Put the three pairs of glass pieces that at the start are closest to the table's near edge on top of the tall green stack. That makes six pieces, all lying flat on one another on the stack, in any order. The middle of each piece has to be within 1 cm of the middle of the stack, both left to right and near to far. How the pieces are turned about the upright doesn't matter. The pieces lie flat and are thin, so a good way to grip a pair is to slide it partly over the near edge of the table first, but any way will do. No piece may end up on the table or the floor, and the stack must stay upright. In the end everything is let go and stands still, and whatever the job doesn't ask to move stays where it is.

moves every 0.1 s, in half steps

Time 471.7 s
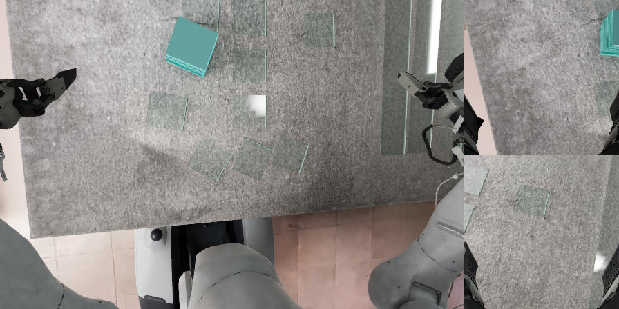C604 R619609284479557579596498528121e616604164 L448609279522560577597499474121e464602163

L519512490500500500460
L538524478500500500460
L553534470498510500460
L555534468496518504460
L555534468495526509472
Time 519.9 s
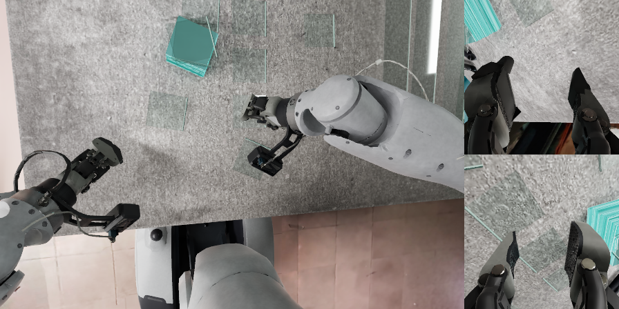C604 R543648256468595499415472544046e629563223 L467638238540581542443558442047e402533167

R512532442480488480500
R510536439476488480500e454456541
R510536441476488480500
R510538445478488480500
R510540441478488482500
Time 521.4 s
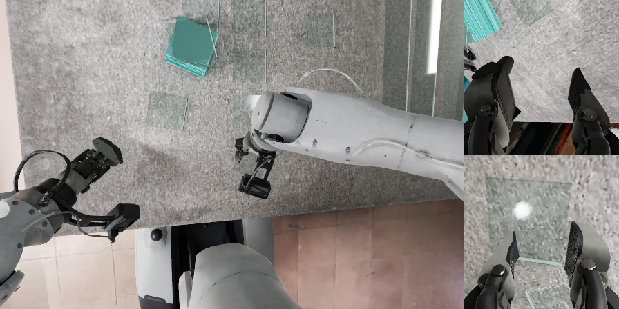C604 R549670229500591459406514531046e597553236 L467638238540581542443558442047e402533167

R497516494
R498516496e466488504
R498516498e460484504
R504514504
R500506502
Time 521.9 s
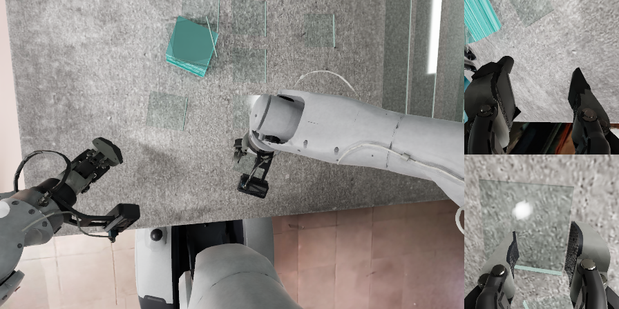C604 R549673228500591459406514531046e593552236 L467638238540581542443558442047e402533167

hold
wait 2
R496506500
R496512500500498500500
R498514502
R500510500e474494501
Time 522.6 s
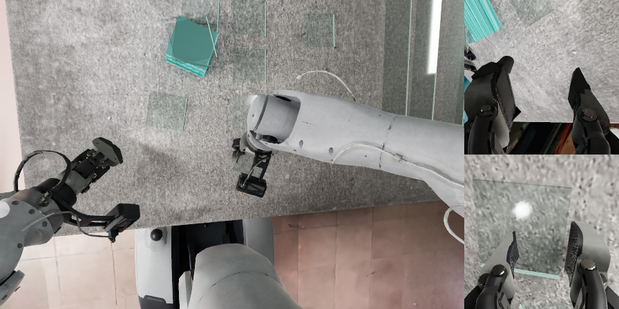C604 R548675228500591459406514531046e591554236 L467638238540581542443558442047e402533167

R500506500e474488501
R502502504
R502504504
R502504502
R502504502e490496501
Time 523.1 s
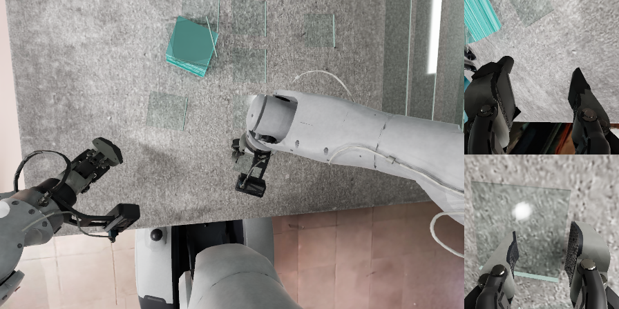C604 R548676228500591458406514530046e588552236 L467638238540581542443558442047e402533167

R502504502e490496501
R502504504
R502504502
R502504502
R502504502
R502504502
R502504502
R502504502
R502504502
R502504502
R502504502
R504502502
R504500502
R512500499502502500500
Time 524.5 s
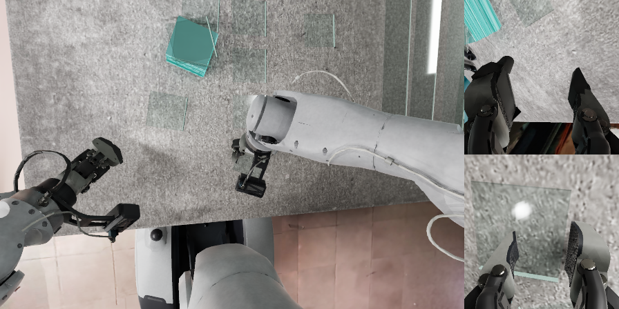C604 R548676228500591459406514531046e587551236 L467638238540581542443558442047e402533167

R518500496500506500500
R521500494500512500500e511486505
R521500494500514500500e513484505
R531500491502516498500
R531500487500520498500
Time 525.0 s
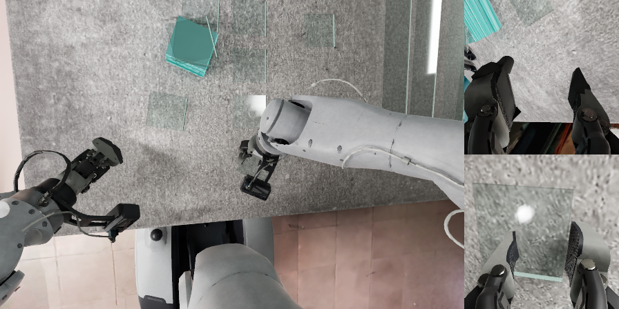C604 R552676226496591459409514540046e591549237 L467638238540581542443558442047e402533167

R536500482500526498500
R538500478500528500500
R541500472498530500500
R541500470498532500500
R541500468500532498500
